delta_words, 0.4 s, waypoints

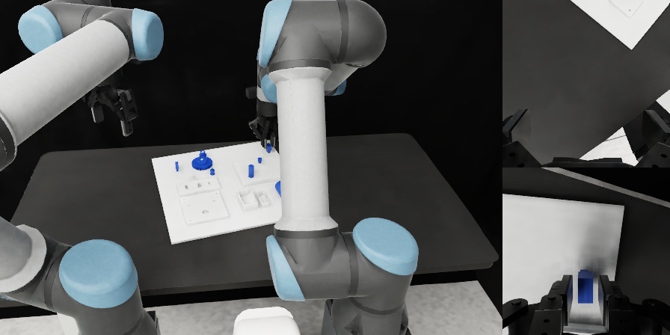R 55 779 1249, 0 100 1, 93 0 38, 21. L -294 506 875, 0 100 0, 81 0 -59, 85. Camera 824, 0 58 82, 100 0 0

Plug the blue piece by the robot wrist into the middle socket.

R down 7 near 1 tipaway 0 close 8 L right 0
